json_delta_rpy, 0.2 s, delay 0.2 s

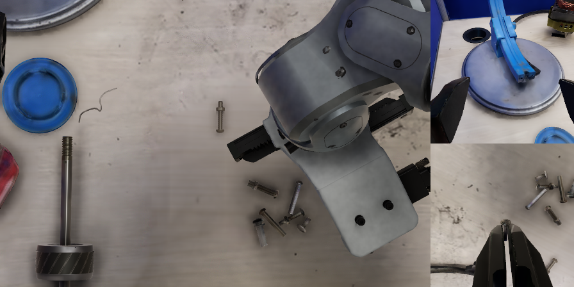R 202 -55 39, -18 -11 -98, -50 87 -1, 2. L 286 223 92, 93 -22 -31, -22 -98 2, 82. Camera 172 -2 694, 5 4 -100, 5 -100 -4

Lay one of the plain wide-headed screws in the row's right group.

{"right": {"position": {"x": 7.9, "y": -10.5, "z": -6.8}, "rotation": {"roll": -0.1, "pitch": -0.1, "yaw": -7.0}, "grip": 0.00}}
